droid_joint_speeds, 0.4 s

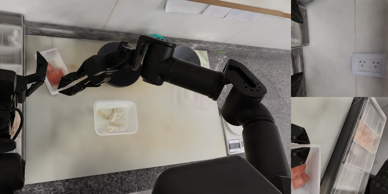R joints -73 -24 101 -78 -36 3 44, 405 101 75, -21 68 -70, 92 39 9, 4. L joints 19 8 5 -138 9 38 -5, 491 223 208, 96 -14 -24, -14 -99 1, 95. Camera 153 204 894, 24 -43 -87, -12 -90 41

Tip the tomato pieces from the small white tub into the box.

[-0.09, -0.07, -0.03, -0.16, -0.06, 0.11, 0.02, 1.00, 0.00, 0.00, 0.00, 0.00, 0.00, 0.00, 0.00, 0.00]
